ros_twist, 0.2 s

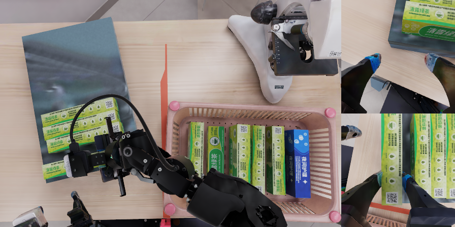R 267 145 134, -10 54 -83, 98 20 1, 27. L 168 252 124, 66 27 -70, 37 -93 -1, 80. Camera 292 -18 714, 13 -1 -99, -3 -100 0

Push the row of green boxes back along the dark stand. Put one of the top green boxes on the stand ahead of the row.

right_twist: {linear: {x: 0.001, y: -0.004, z: -0.063}, angular: {x: -0.01, y: -0.01, z: 0.01}}
right_gripper: {position: 0.000}
left_twist: {linear: {x: 0.000, y: 0.000, z: 0.000}, angular: {x: 0.00, y: 0.00, z: 0.00}}
left_gripper: {position: 0.080}
